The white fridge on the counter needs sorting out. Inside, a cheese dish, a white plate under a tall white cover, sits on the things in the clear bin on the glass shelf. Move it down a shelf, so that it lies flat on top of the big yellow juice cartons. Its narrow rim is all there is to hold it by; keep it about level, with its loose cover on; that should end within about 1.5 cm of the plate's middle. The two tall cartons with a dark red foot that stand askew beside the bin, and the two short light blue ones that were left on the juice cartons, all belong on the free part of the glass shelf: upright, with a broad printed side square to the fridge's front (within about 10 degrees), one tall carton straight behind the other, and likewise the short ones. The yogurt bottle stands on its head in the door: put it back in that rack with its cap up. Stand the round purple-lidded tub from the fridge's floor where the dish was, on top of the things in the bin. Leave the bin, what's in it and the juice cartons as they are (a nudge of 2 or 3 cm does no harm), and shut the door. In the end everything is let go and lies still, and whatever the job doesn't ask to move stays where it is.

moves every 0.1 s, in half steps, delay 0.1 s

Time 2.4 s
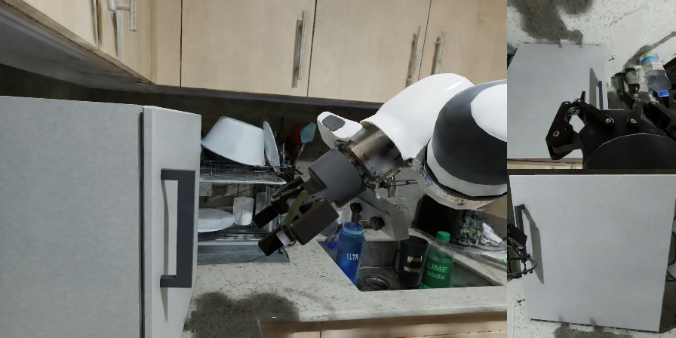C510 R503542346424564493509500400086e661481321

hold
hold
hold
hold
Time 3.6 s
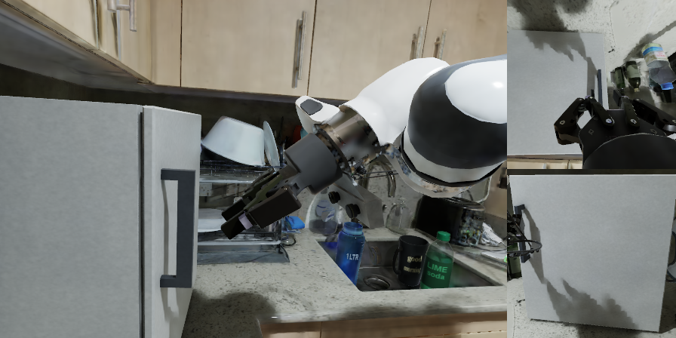C510 R490536343422563493509501400047e650475325

R432494499499504494500
R446496499498504496500
R452496499
R458498500
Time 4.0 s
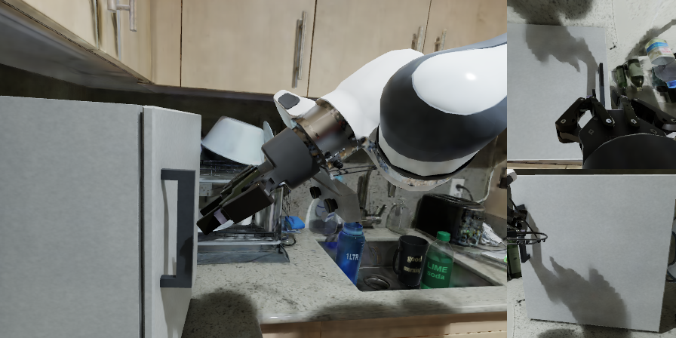C510 R484535343423563494509501400043e643471326

R460498500
R460498500
R460498500
R462498500
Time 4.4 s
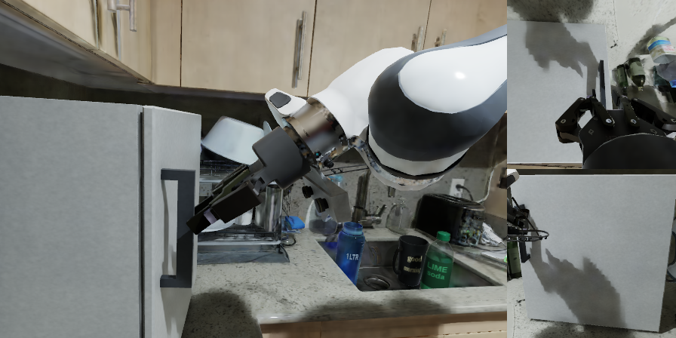C510 R481535342423563494509501400043e639470326

R466498503
R472498503
R476498502
R480498502
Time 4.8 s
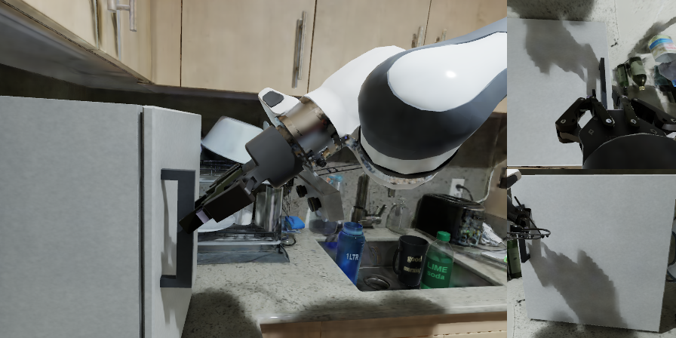C510 R479535342423564494509501400043e637469326

R482498500498504498460
R484500500498502498460
R488502501498502498460
R492502499500500498470
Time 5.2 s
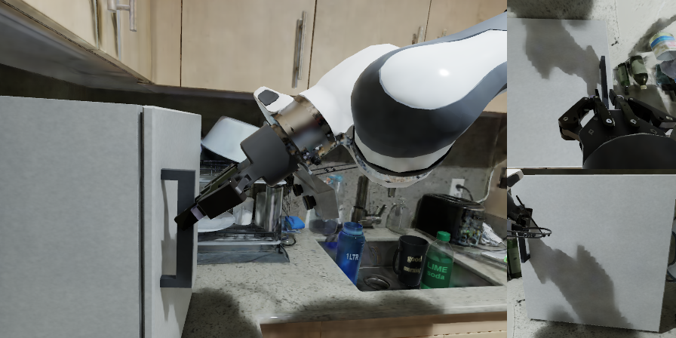C510 R477535343423564494507500400020e635469326

R498500500500500498480
R502500502500500498488
R502500502500500498488
R502500502500500498488
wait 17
R520500506500496498490
R535500510500490498490
R565500517500482498490
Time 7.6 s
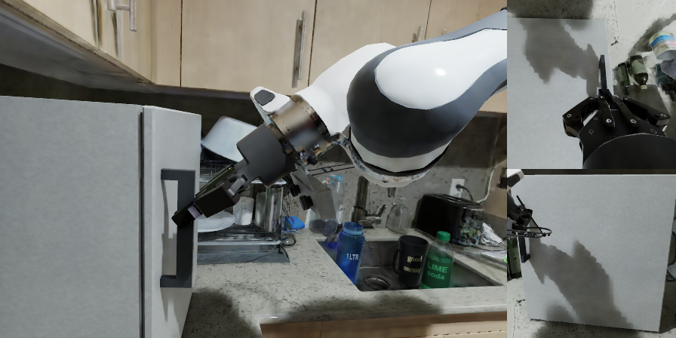C510 R477535342424564494508500400011e636469327

R594500523500476500490
R602500526502474500490
R615498534502474502490
R621498538504472504490
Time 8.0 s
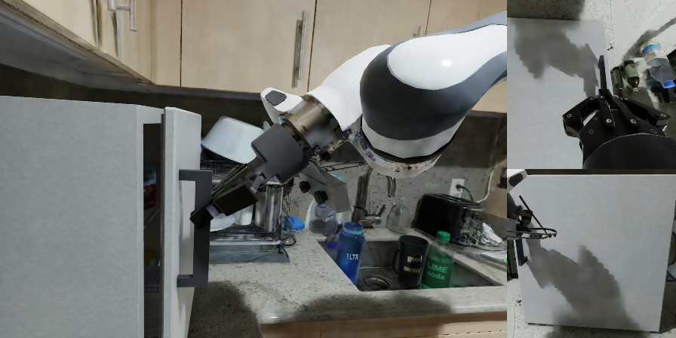C510 R486535344426566485518498402011e644473330

R615498540504476504490
R616498546503474506490
R616498550503474506490
R606498549503476506490
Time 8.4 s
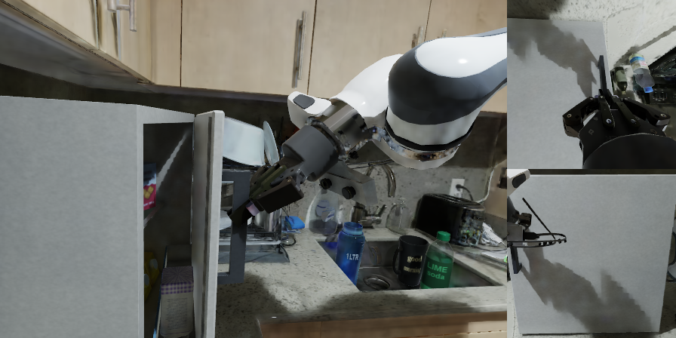C510 R499535347429566475531497405011e657480332

R603498553503476506490
R599498554503478506490
R591496553503480506490
R568496543504486504490
